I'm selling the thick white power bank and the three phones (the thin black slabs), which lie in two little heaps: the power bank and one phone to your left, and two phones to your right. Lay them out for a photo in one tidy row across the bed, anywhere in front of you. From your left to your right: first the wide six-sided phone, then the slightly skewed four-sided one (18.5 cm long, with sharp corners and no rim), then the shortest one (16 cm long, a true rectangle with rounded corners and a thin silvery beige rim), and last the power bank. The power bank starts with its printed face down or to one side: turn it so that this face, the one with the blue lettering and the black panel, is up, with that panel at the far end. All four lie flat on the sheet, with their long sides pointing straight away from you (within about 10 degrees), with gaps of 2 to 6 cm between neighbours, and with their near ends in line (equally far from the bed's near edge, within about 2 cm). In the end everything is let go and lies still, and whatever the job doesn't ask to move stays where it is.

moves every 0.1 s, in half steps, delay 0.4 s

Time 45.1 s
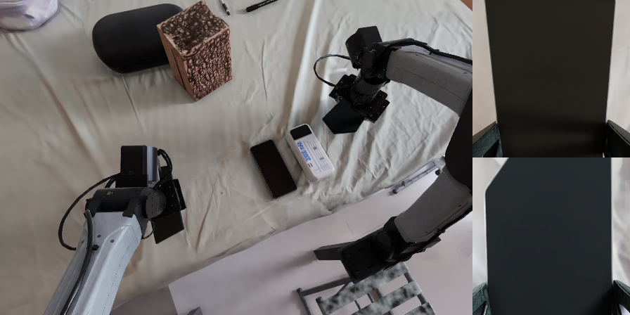C569 R578664349519597515579494439085 L460661285494597524595498531072

R441466485512486503490 L562508529499484506490
R442466483512486503490 L562508529499484506490
R442466483512486503490 L562508529499484506490
R442466483512486503490 L562508529499484508490
R442466483512486503490 L560516528497486507490
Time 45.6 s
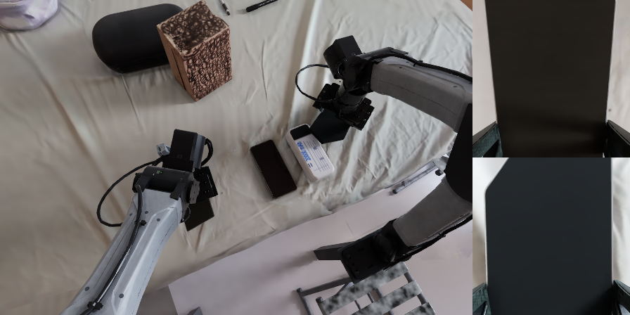C569 R565664342517597518586494450085 L478661292494597524594497534072

R444468484512488503490 L554522526497486507490
R460468491510492502490 L530522515497488507490
R467468495510494502490 L512536507498488510490
R473468497510494502490 L500544504498490510490
R473468497510494502490 L498550505500490511490
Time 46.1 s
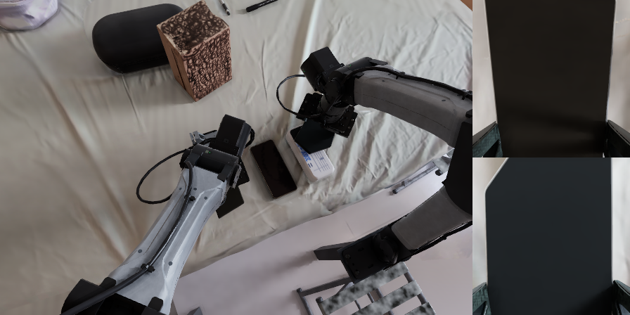C569 R554663336514597520592495460085 L495662299495597524593496536072

R476468496510494502490 L496548509500492509490
R479466498510496502490 L494540508503492508490
R482466501510498502490 L493536506504494506490
R484468502508498501490 L488536502503494508490
R484468502508498501490 L486542498500496509490
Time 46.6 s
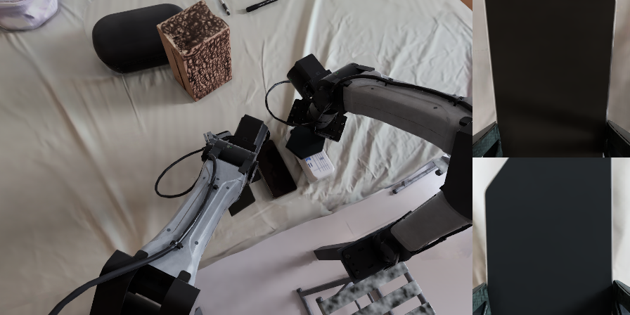C569 R549663334512597521593496464085 L497667300493597521592499539072

R485468504510498502490 L486544496500496509490
R485468504510498502490 L486544496499496508490
R486468507510498502490 L485540495499496508490
R488468508510498502490 L486532496499496508490
R492468509510500502490 L485528494499496508490
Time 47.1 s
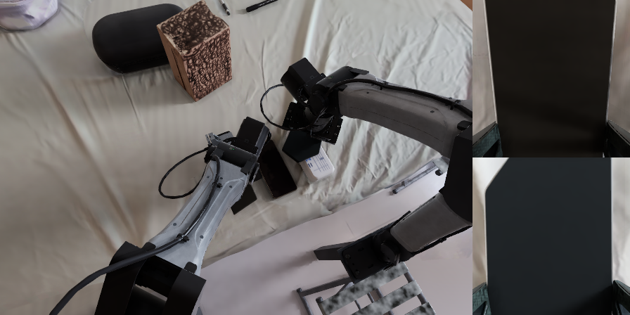C569 R547663332512597521594496466085 L498671301493597523592497539072

R493468510510500502490 L485526494499496508490
R493468510510500502490 L484526493498496510490
R493468512510500502490 L484524491498496510490
R493470512510500502490 L484524491498496510490
R494474513508500501490 L486522492499496508490
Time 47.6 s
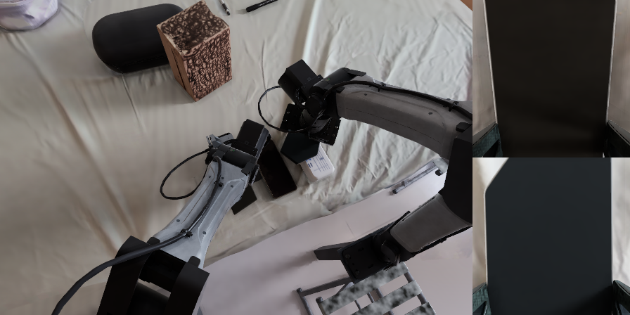C569 R546663332512597521594496467085 L498672302494597524592497539072

R495482511506500501490 L491514496499496506490
R497492507 L496504500
hold
hold
hold
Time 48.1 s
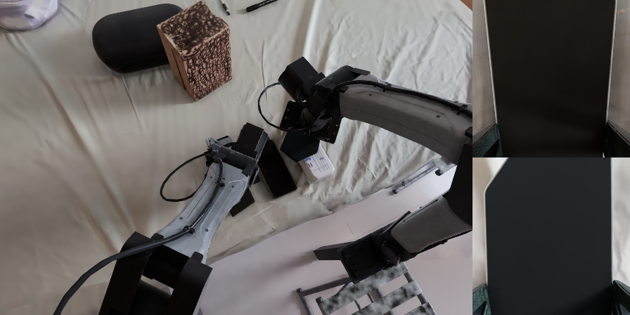C569 R545659333511596525594498467085 L496675300490597522591501541072

hold
L502498501501502498527
L502496501501502498527
L502470501500502500524
L499444497
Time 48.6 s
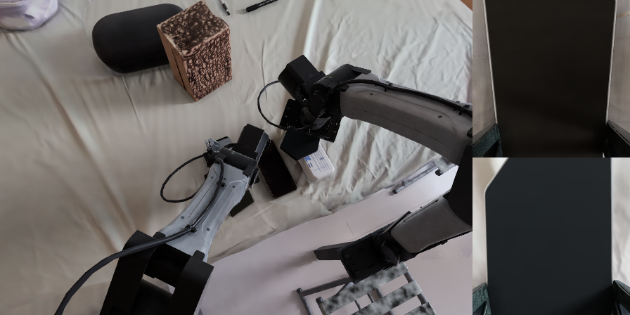C569 R545659333512596526594497467085 L496675300488597523591501541072

R484500491499496502490 L493416495
R470500483500492500490 L487396490
R467500481500490500490 L482406486
R454500476500488500490 L466424474
R447500471498486499490 L446446463
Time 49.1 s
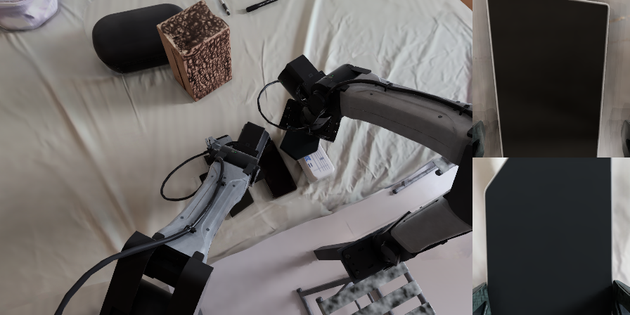C569 R545659333511596526594498467085 L496672301488597523591501541098

R435502463498482499490 L426464455494502499500
R430506456496480498490 L419476450494502499500
R432512455495480496490 L424482449494504499500
R436516457495482496490 L432484451495506498500
R435514459496482494490 L436484452497506497500
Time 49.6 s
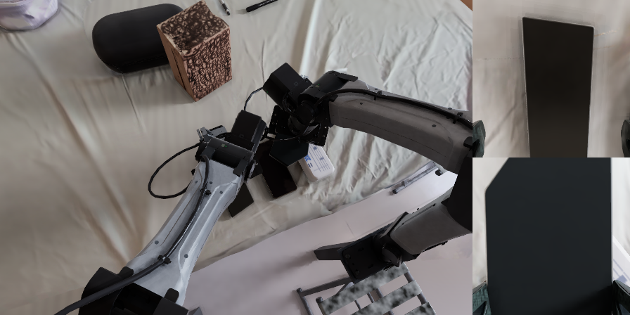C569 R533656327506596529598500478085 L491658299489596525591500542098

R435514459496482494490 L437484455498506495500
R435514459496482494490 L436484457501508494500
R437514459496482494490 L439484460501508494500
R440514458496482494490 L439484460501508494500
R437516459496482494490 L441486461501510494500
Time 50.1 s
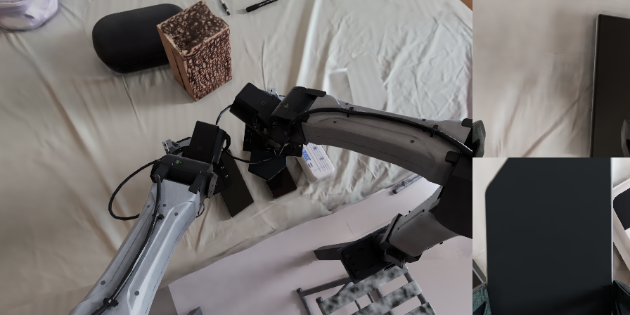C569 R517655318501596529600500494085 L474656289486596522590503544098

R438516458497480492490 L441488461501510494500
R435518459497480492490 L441488459501510494500
R438516458497480492490 L442488462501510494500
R438516458497480492490 L443488460501510494500
R440518458497480492490 L443488460501510494500
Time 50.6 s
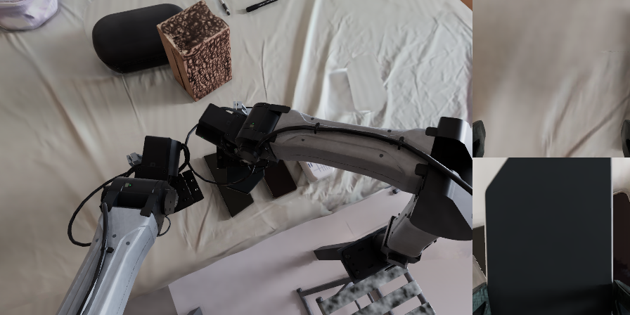C569 R501655310497596529600501509085 L459654282486597522589503545098

R439518460498478490490 L445490456500512496500
R440520458498476490490 L447490457498512495500
R438520458498476490490 L448492455499512493500
R440524457498476490490 L448492455499512493500
R440526458498476490490 L448492453499512493500
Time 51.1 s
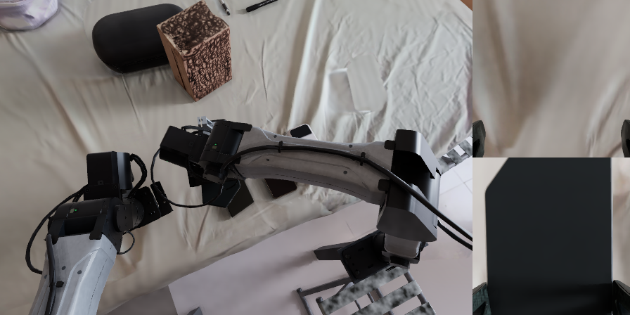C569 R486654301492595529598502522085 L444651275486596523589502546098

R451550463498478488490 L451490457499514493500
R463568471497480488490 L452492460501514494500
R485566480497486488490 L473492473501514492500
R495570491498492490490 L481490479503514493500
R497564497498494495490 L485488485505514493500
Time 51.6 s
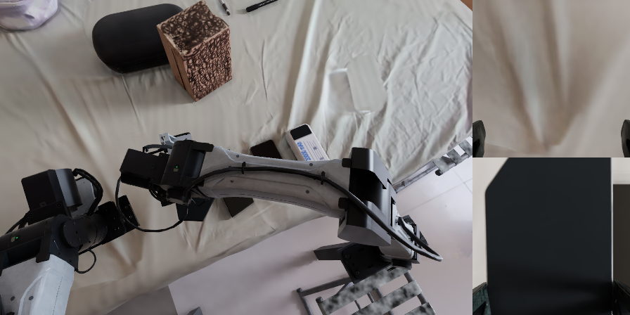C569 R470654292487595528593502536085 L429650267485597521589503546098

R500568500497496497490 L480486485505510493500
R504570502498496495490 L481484489507508494500
R503566499498496495490 L487482494507510494500
R503562499498496495490 L490484498507510494500
R504560500496498494490 L493486501507508494500
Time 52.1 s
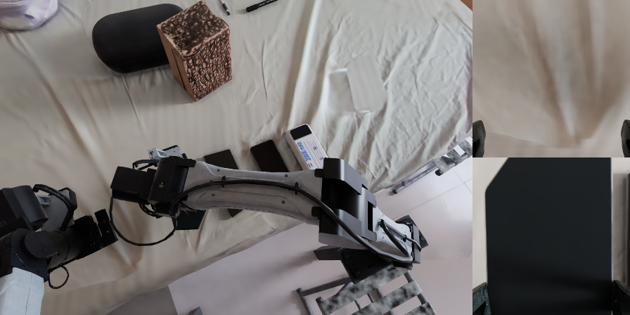C569 R467662290489595527591499541085 L421650260487597520590503544098

R506560501497498492490 L496488500507506494500
R507560499497498492490 L495488502507506494500
R510560498497498492490 L494488499505506493500
R512556498497498492490 L497488503505506493500
R512550498497498492490 L500492504505506493500
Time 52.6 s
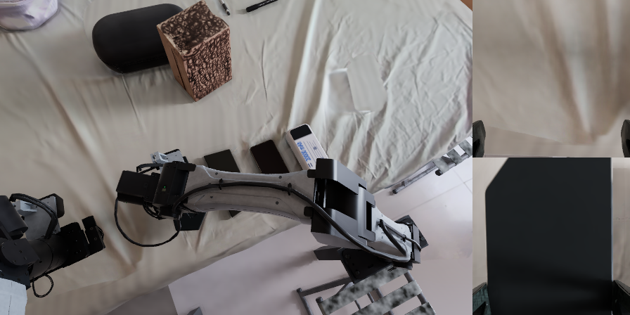C569 R467666290488595528591500541085 L417649258487597520590503543098

R512544498497498492490 L506494507505506493500
R512542498497498492490 L508496508505504493500
R513542499497498492490 L508494508505504493500
R512538497497498492490 L508496508505504493500
R508524497498498495490 L506494507504504495500
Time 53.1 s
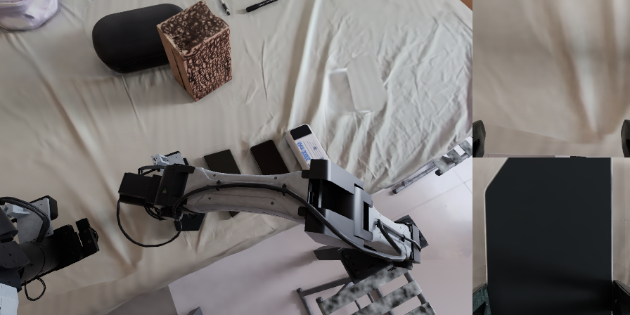C569 R466669290488595528591500541085 L415648257487597520591503542098

R501508498 L503496503
hold
hold
hold
hold
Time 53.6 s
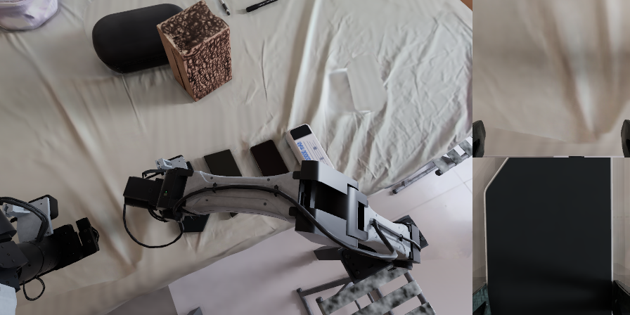C569 R468674289491596527591497542085 L416648258490597523591500541098

hold
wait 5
R503496499498500499514
R503496499498500499513
R503470499500500500512
R502444501
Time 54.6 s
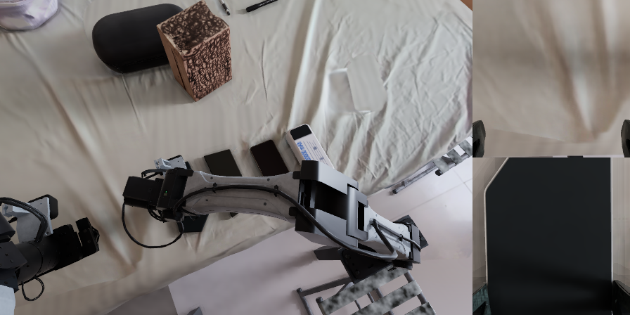C569 R467674289490596527591498542085 L416648258490597523591500540098

R508408501
R514380504
R538384508
R556392511
R573416517
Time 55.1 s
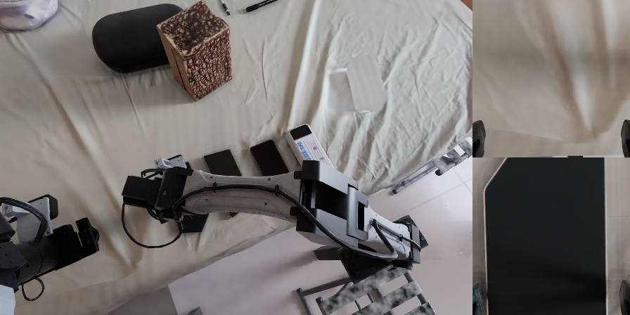C569 R467671289491596526591497542097 L416648258490597523591500540098

R582442518
R562468512
R548474510
R540474509
R540472509
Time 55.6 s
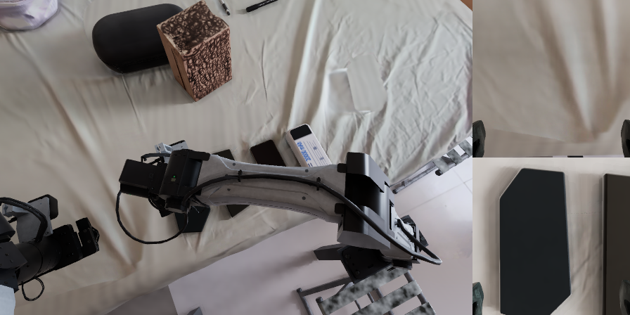C569 R476654291490596527591498542097 L416647258490597523591500540098

R533468510
R525470507
R522476505
R520478504
R519480506
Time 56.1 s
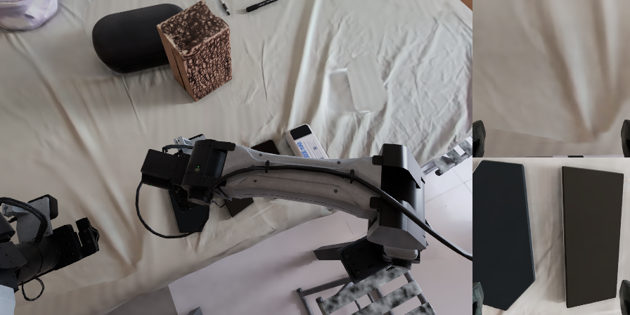C569 R485651293492596527591496542097 L416647258490597523591500540098

R519478506
R519478506
R513480506
R507482503
R505486502
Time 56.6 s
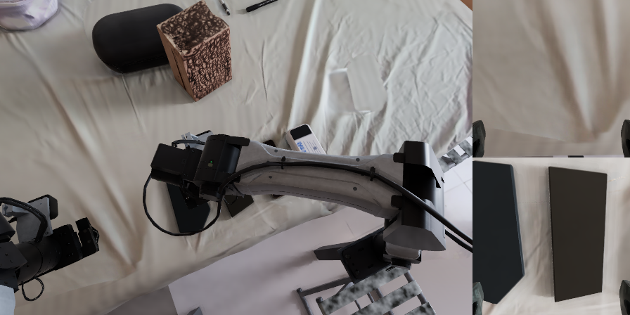C569 R488649293492596527591496542097 L416648258490597523591500540098

R505488502
R505488502
R505486502
R504488502
R502490501
hold
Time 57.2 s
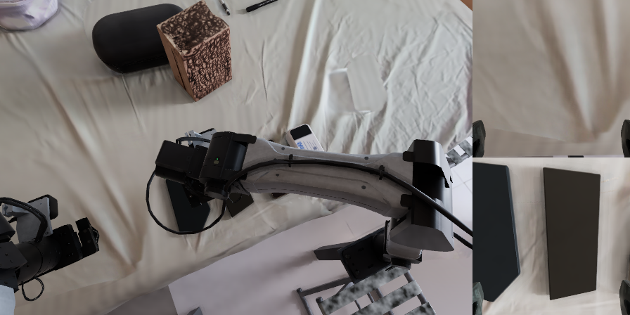C569 R490648294492596527591496542097 L416647258490597523591500540098

hold
hold
hold
hold
hold
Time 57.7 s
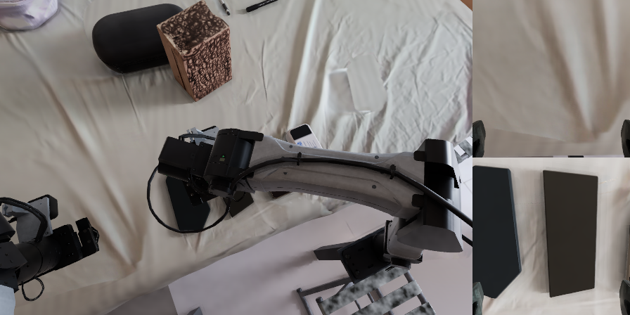C569 R490646294490596526591498542097 L416647258490597523591500540098

hold
hold
hold
hold
hold
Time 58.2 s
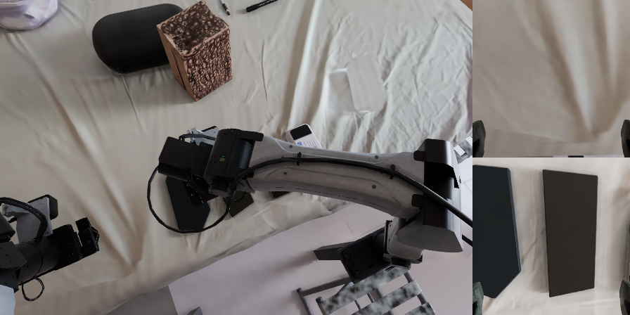C569 R490647294490596526591498542097 L416647258490597523591500540098

hold
hold
hold
hold
hold
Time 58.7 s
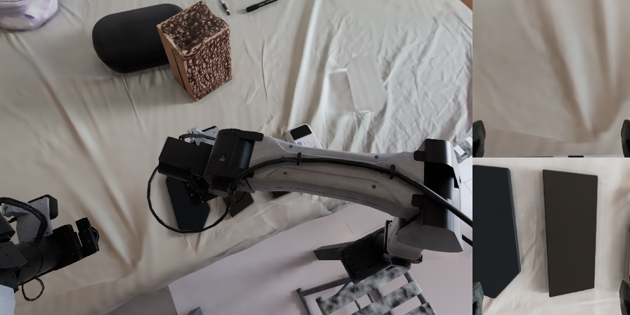C569 R490647294490596526591498542097 L416647258490597523591500540098

done
